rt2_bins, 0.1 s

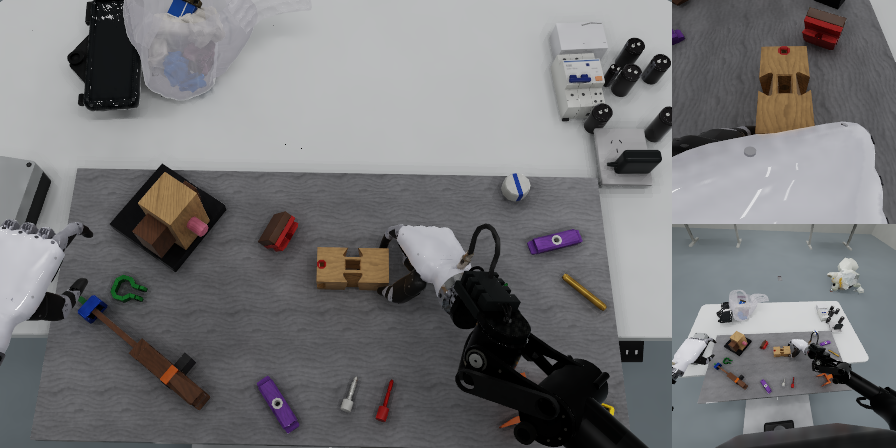R 439 -56 54, 2 76 -65, 100 -1 2, 50, tips -56 106 188, -62 177 204, -63 120 151, -83 124 141, -103 129 132. L 399 313 196, 40 -49 -77, 83 -17 54, 52, tips 35 104 188, 38 190 198, 43 127 147, 64 131 139, 85 135 132. Camera 150 3 977, 36 1 -93, 2 -100 0

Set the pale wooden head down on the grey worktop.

0 128 128 127 128 128 128 77 128 127 128 129 131 128 128 128 128 128 128 128 128 128 128 128 128 128 128 128 128 93 128 128 128 128 128 128 128 128 128 128 128 128 128 128 128
